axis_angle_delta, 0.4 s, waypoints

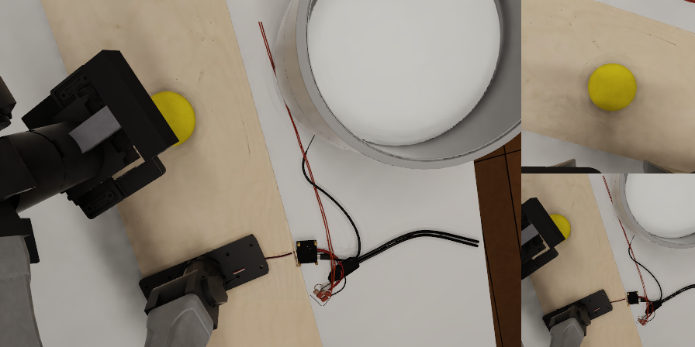R 237 16 103, 1 -20 -98, -99 -16 2, 74. Camera 220 -187 555, -18 7 -98, -39 -92 1

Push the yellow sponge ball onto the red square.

position: -0.3 0.1 0.3; rotation: -0.63 -0.57 -0.53 0.9
